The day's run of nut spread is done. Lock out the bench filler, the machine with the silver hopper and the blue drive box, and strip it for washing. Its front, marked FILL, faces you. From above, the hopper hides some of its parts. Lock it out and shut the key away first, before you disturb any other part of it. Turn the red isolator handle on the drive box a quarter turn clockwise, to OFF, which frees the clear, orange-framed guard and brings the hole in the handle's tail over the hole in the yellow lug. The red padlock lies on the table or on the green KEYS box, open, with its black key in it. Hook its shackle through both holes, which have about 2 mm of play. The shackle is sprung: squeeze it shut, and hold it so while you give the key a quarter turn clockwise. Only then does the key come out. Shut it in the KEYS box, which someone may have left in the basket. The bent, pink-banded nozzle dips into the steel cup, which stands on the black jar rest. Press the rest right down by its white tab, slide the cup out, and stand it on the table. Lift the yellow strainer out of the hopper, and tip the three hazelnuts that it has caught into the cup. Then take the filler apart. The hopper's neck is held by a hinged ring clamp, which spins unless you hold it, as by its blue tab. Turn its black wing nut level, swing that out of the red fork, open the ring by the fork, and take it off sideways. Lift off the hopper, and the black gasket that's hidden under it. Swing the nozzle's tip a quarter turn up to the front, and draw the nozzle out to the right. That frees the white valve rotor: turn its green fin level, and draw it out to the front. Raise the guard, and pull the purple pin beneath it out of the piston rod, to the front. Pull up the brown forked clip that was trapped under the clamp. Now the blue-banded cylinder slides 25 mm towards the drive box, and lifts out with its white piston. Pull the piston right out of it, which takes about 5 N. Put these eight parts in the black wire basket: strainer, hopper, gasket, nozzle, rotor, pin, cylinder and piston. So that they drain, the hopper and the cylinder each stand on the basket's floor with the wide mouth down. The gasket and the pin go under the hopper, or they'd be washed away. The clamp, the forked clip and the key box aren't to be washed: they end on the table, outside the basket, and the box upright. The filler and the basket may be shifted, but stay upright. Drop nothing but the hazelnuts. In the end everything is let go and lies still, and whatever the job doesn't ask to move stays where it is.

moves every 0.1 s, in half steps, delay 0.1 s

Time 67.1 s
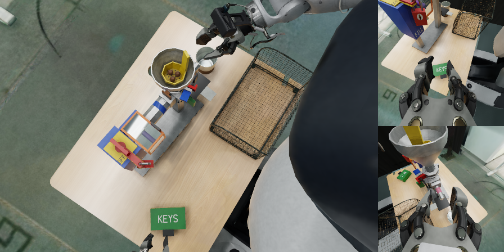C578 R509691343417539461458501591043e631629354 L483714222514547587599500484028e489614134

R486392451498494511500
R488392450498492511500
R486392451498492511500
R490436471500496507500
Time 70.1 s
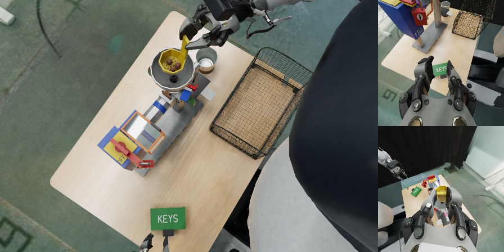C578 R498648327416530455453500588021e630615357 L483714222514547587599500484028e489614134

R517498578490512490490
R522510577489512488490
R522514577488516489490
R523516572488516489490
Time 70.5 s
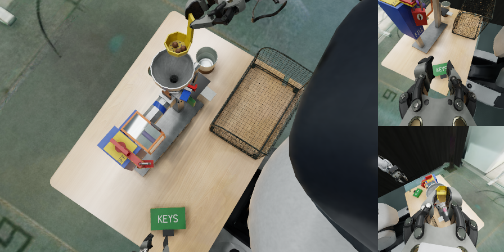C578 R502648340414530459460512591021e630601356 L483714222514547587599500484028e489614134

R523528565486516487490
R525540561484516487490
R524542549485514489490
R523552540485514489490
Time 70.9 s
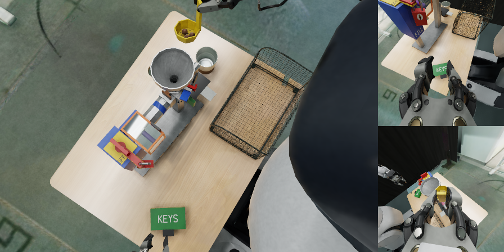C578 R506653352412533465472524593021e630597355 L483714222514547587599500484028e489614134

R523560533484514487490
R522564528484514487490
R520568522485512489490
R520572518485512489490
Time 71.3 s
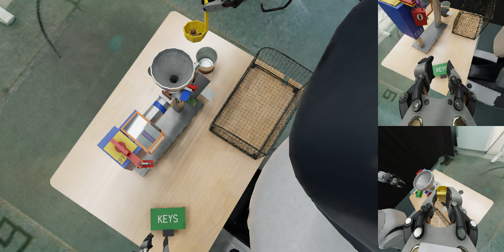C578 R510664358412536469483536592021e630599356 L483714222514547587599500484028e489614134

R519574516485514489490
R516572513483514490490
R517574510484512491490
R516574509484512491490
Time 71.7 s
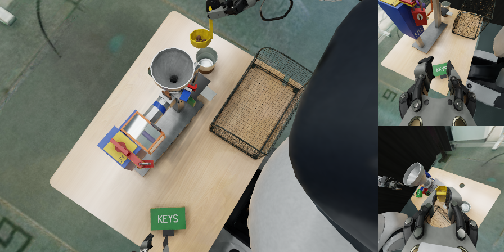C578 R514678361412540473494546589021e630606357 L483714222514547587599500484028e489614134

R516576509484510491490
R513576508485512493490
R513574508485512493490
R513574505485510493490
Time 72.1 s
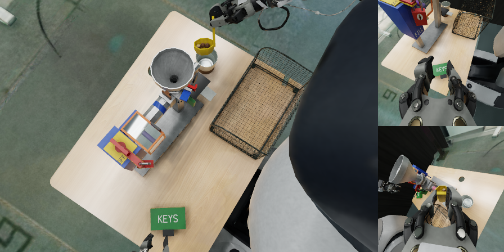C578 R517693363413542476503554584021e631617356 L483714222514547587599500484028e489614134

R511574509485512493490
R510574510484512494490
R508572512485512496490
R507572514485512496490
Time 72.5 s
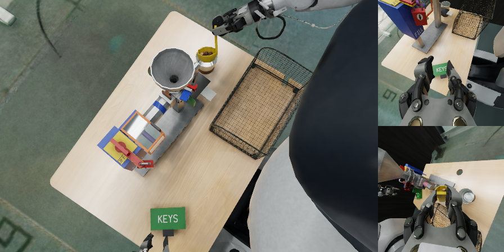C578 R519707365413545478512562578021e631629354 L483714222514547587599500484028e489614134

R508566512487510495490
R503542508492508498490
R500532507493506500490e496538483
R501532509493506500490
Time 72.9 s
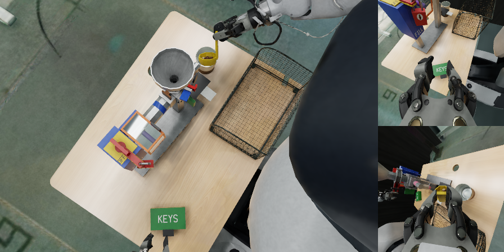C578 R521718367413545480518567572021e630639351 L483714222514547587599500484028e489614134

R504534509492506498490
R503528505494504499490
R499520506497504499490
R501518504497504499490
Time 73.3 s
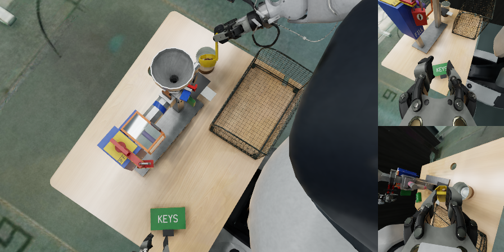C578 R521724369413545481521570568021e628644349 L483714222514547587599500484028e489614134

R501516504496504498490
R502516503
R499514503496502501490
R499514503
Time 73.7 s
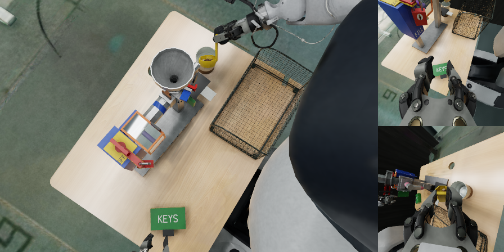C578 R522727370413546482523571566021e628646348 L483714222514547587599500484028e489614134

R499510503
hold
hold
hold
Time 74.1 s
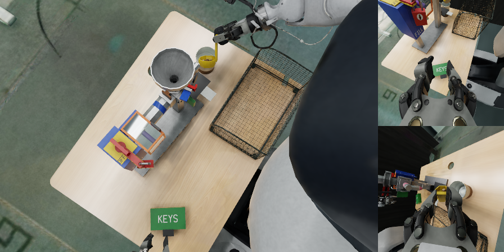C578 R522729370413545482523572565021e626648347 L483714222514547587599500484028e489614134

hold
R502510506485508496490
R504518512473516492490
R503522518468518493490
R503522518469518494490
R503522518469518494490
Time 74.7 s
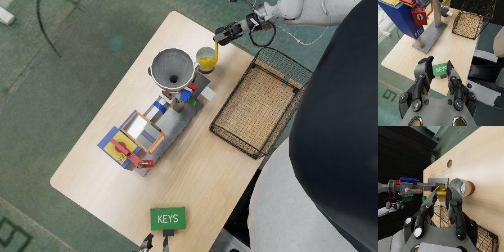C578 R523732372413546482533581548021e625651347 L483714222514547587599500484028e489614134

R503520515468518493490
R503516515467518494490
R503514515468518496490
R503514515469518494490
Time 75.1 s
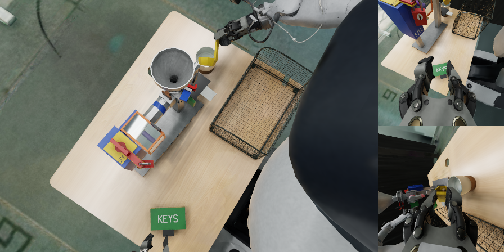C578 R524736375413546482541588523021e622654345 L483714222514547587599500484028e489614134

R503514515468518493490
R504514512467518494490
R505516511468518496490
R506516508469518494490
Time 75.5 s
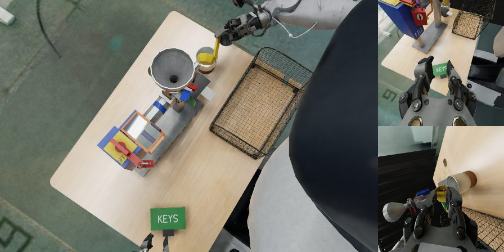C578 R525739377413546482547588497021e619657344 L483714222514547587599500484028e489614134

R506516508468518493490
R507514507467518494490
R507514507468518496490
R508514504471516496490
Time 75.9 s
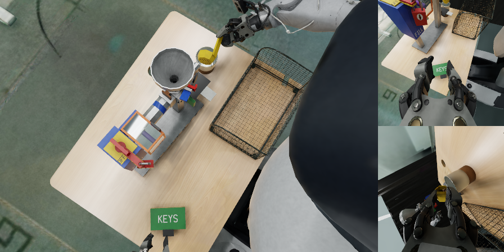C578 R527743378413546482549582471021e616660343 L483714222514547587599500484028e489614134

R506514501474516494490
R504510502479512495490
R504508499481512496490
R506510501476514497490
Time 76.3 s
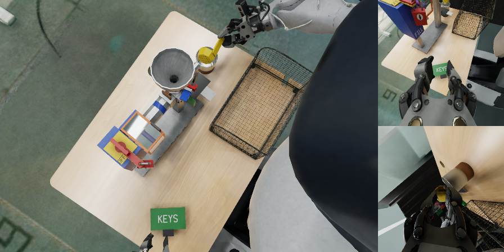C578 R528745378413546482549573452021e615662342 L483714222514547587599500484028e489614134

R507512500479512498490
R504508502489506498490
hold
R497496502
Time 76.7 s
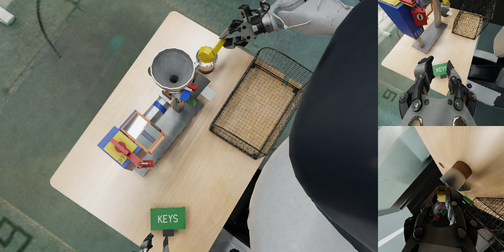C578 R529747378413546482547567442021e613663341 L483714222514547587599500484028e489614134

hold
hold
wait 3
R506470501503500498490
R508438502507498495490
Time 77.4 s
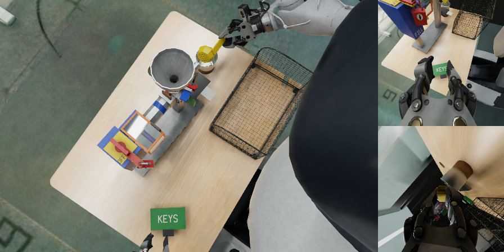C578 R529746378413546483547566441021e615662342 L483714222514547587599500484028e489614134

R520444501518494490490
R532468500527490483490
R537480494528488478490
R537478494530490477490
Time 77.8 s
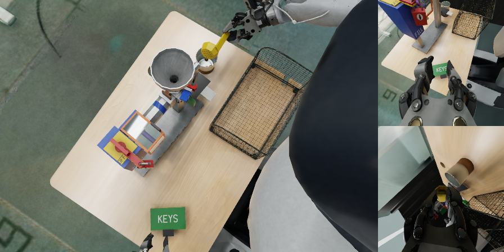C578 R532737379418555487554569452021e627651345 L483714222514547587599500484028e489614134

R538476488529490475490
R538474481526488475490
R539470476525488473490
R542468469525488473490
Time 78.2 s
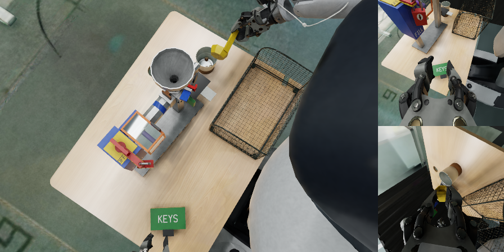C578 R539733378429570496568567469021e633634350 L483714222514547587599500484028e489614134

R544466455523486470490e446338562
R546468447521486466490
R546474432519486465490
R548476433519490465490
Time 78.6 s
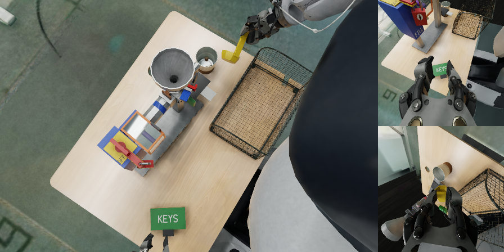C578 R547726371444583505581556483021e625607359 L483714222514547587599500484028e489614134

R529480453512494479490
R524484454515494483490
R535490449523496477490
R523492455513496484490
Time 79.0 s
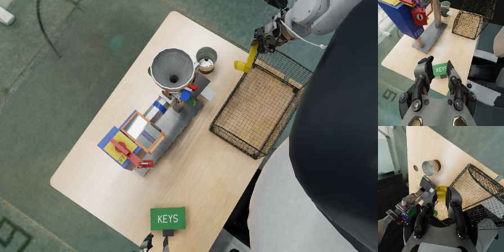C578 R554722361460590515591542492021e617596361 L483714222514547587599500484028e489614134

R520500459514496488490
R531506467526496482490
R535516452526494482490
R534520457529494485490e575616482
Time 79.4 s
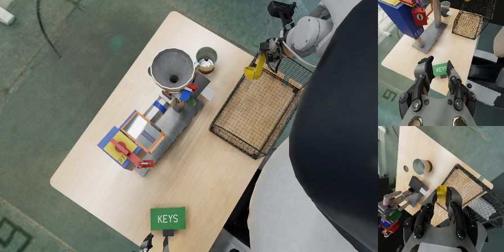C578 R560722355471591530595530502021e619601360 L483714222514547587599500484028e489614134

R537526465529496485490e669684407
R536530468526500489490
R533532477530504491490e604652387
R533536477532504490490e545614418
